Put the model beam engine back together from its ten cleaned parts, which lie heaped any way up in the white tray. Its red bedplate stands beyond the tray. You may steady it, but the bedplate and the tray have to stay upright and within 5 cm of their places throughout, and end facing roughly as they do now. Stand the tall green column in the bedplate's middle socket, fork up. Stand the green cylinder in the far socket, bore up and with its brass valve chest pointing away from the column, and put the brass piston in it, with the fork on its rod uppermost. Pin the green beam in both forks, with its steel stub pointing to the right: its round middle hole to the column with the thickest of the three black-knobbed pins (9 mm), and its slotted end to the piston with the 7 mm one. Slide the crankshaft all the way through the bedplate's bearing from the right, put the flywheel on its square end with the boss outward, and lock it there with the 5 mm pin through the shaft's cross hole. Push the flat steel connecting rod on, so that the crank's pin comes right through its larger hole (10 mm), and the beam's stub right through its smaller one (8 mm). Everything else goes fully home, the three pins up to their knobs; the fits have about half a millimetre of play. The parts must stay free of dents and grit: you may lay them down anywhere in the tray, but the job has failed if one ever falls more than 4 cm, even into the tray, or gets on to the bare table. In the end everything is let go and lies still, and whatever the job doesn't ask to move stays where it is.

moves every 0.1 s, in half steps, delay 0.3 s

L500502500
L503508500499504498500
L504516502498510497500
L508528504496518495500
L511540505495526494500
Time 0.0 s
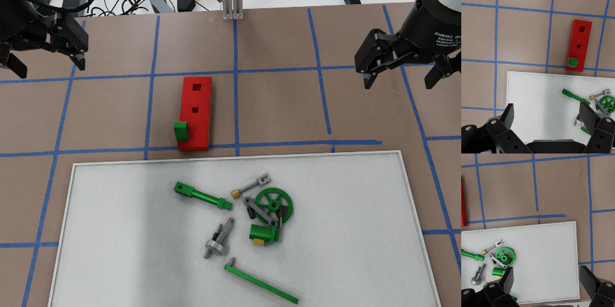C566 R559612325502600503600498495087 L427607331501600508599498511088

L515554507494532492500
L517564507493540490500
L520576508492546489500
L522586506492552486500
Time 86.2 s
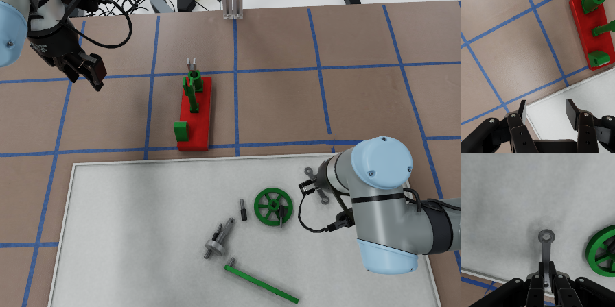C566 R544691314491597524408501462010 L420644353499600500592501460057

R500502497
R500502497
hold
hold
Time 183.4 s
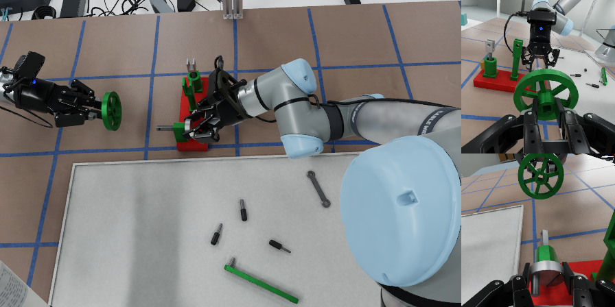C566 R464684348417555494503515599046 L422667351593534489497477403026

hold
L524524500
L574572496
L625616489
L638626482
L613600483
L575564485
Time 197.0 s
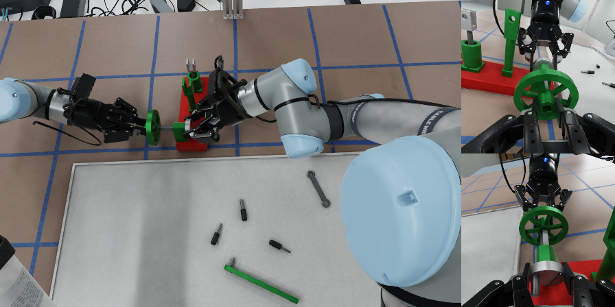C566 R464684348417555494503515599046 L443684348593535489497476403026

L500502500
hold
L501500502
hold
hold
hold
L503500500
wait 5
L503500500
L504500499
L504500499
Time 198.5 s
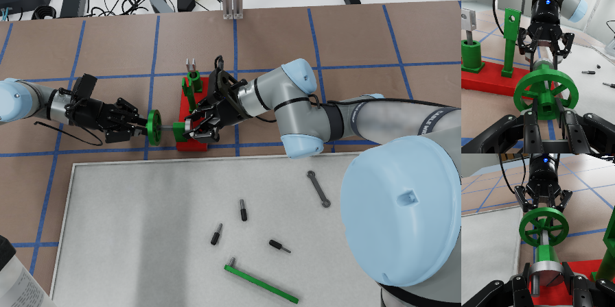C566 R464684348417555494503514599046 L444684349593535489498476403026

L504500499
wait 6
L510500500
L516500498
L519500499
L523500498
L526498498
L526498498
L523498498
L522498499
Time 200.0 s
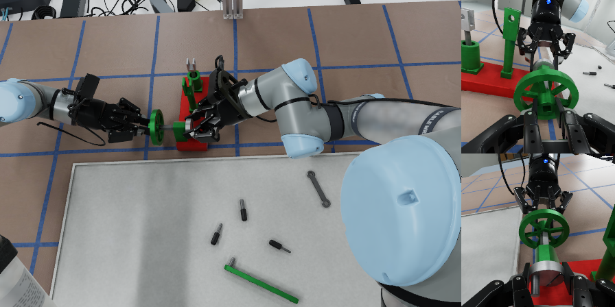C566 R464684348417555494503514599046 L445685349593535489498476403026

L517498500
L516498498
L514498499
L514498499
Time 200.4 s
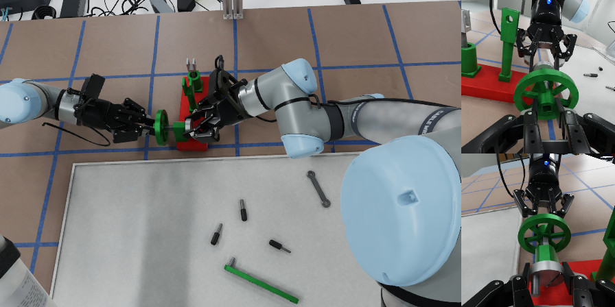C566 R464684348417555494503514599046 L448685348593535489498475403026

L512498499
L510498500
L509498499
L509498499
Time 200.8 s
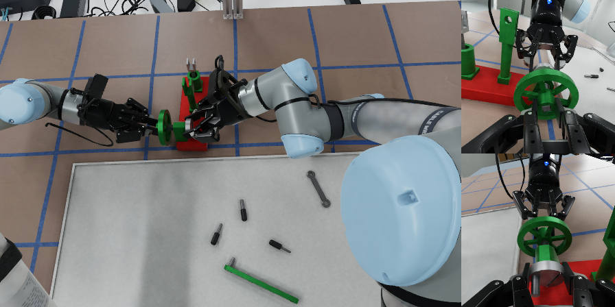C566 R464684348417555494503514599046 L450685348593535489498475403026

L507498500
L507498500
L507498500
L509498499
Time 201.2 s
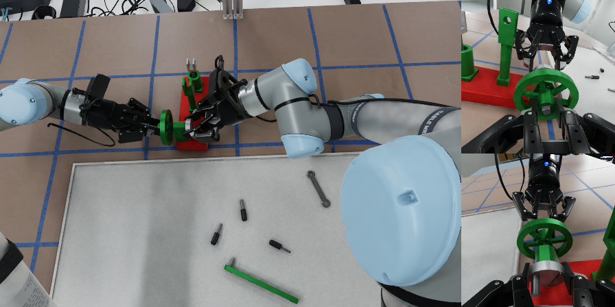C566 R464684348417555494503514599046 L451685348593535489498475403026

L509498499
L509498499
L507498500
L507498500
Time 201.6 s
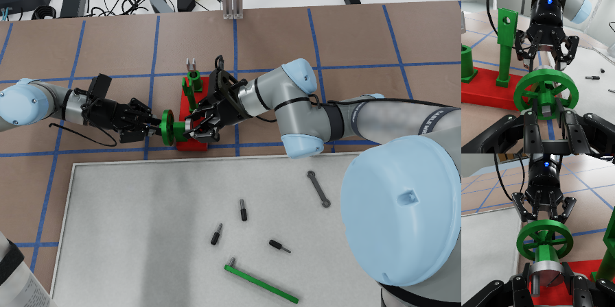C566 R464684348417555494503514599046 L452685348593535489498475403026

L507498500
L506498501
L504498499
hold
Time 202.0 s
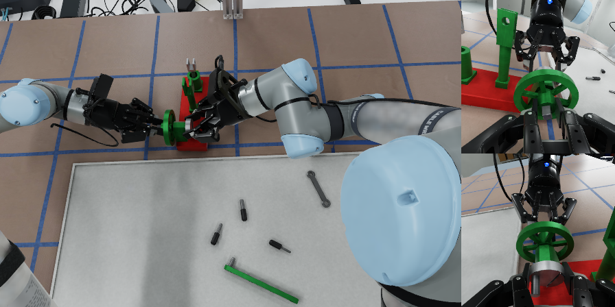C566 R464684348417555494503514599046 L453685348593535489498475403026

hold
hold
hold
hold
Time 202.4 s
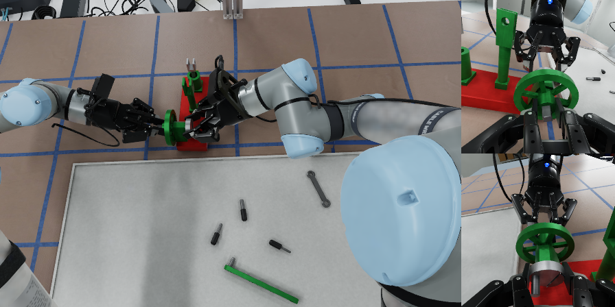C566 R464684348417555494503514599046 L454684348593535489497475403026

hold
L501498502
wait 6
L501500502498500501514
L501500502498500501514
L501500502498500501514
L501500502500500500514
L500500500500500500511
hold
